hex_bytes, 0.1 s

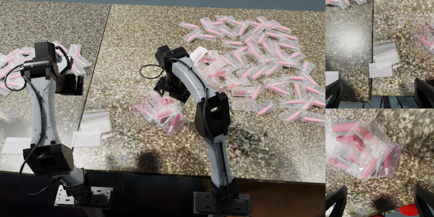R 40 939 719, 0 100 5, 88 2 -48, 91. L -335 797 654, 1 89 46, 100 0 -3, 98. Camera 1102, 0 81 58, 100 0 0

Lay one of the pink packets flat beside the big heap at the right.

7FB7E88127FB7F080B158800800800800800800000
